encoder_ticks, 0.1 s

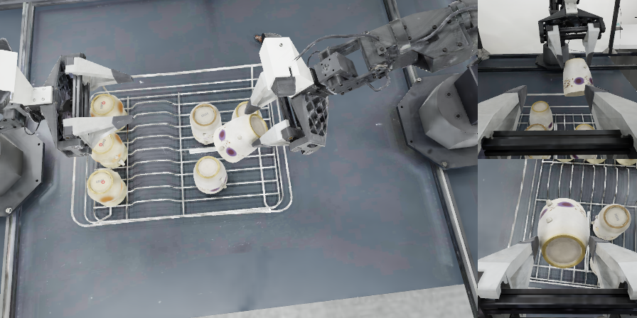R joints 4 -14 35 0 22 2, -43 -52 210, -9 71 -70, 100 9 -3, 53. L joints -1 -32 70 1 -38 1, 0 137 256, 0 -100 1, -100 0 -1, 61. Camera -298 -9 794, 33 -2 -94, -11 -99 -2
2094,1890,2449,2045,2294,2075,53,2039,1680,2846,2057,1615,2060,61

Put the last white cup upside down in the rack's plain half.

2109,1954,2354,2042,2451,2091,12,2050,1685,2849,2074,1620,2048,62
